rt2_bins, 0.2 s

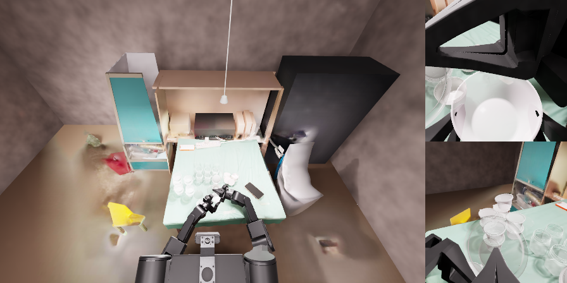R 493 -38 216, 41 91 -12, 91 -41 1, 0. L 454 -56 155, 67 -68 -31, -70 -71 4, 62. Camera -76 -3 1305, 69 -2 -72, -1 -100 2

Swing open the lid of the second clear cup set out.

0 114 115 131 132 126 126 255 128 128 128 128 128 128 102
